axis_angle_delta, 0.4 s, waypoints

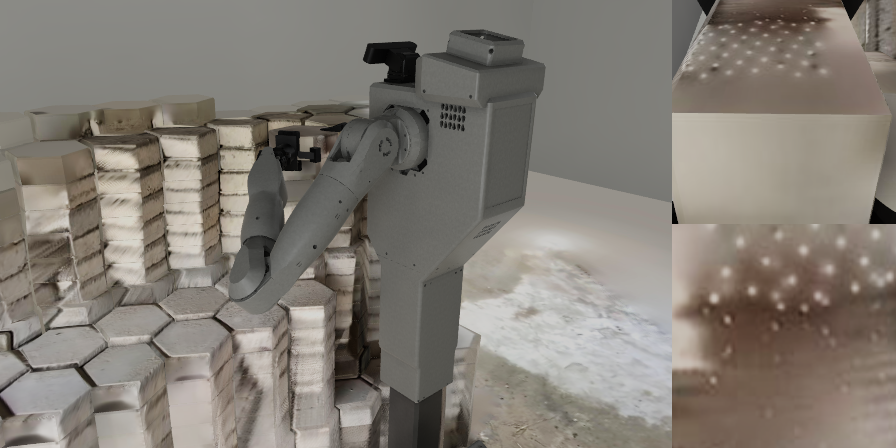R 445 6 1435, 82 57 1, 0 -1 100, 74. L 437 119 1434, 57 -82 -1, -1 0 -100, 74. Camera -1037 1148 1836, 73 -59 -34, -63 -78 0

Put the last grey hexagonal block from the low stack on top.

right position: -0.2 -0.1 -0.8; rotation: -0.83 0.56 0.01 2.7; gripper: 3.4
left position: -0.4 -0.3 -0.4; rotation: 0.95 -0.01 -0.32 2.9; gripper: 3.9
